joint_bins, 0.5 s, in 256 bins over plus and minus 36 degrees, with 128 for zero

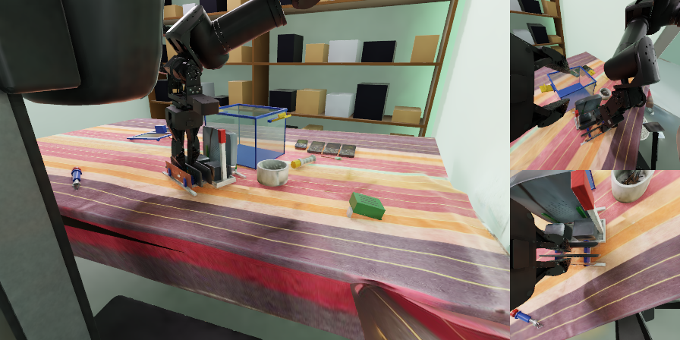R joints 93 -158 -62 -116 56 -39 51, 245 -15 55, 7 12 -99, -86 51 0, 15. L joints 54 111 47 -134 11 -3 -28, 370 47 315, 20 -71 -68, -47 54 -70, 64. Camera -361 -415 321, 88 28 -38, 31 -95 0

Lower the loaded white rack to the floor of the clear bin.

121 131 124 121 118 126 133 41 128 128 128 128 128 128 128 177
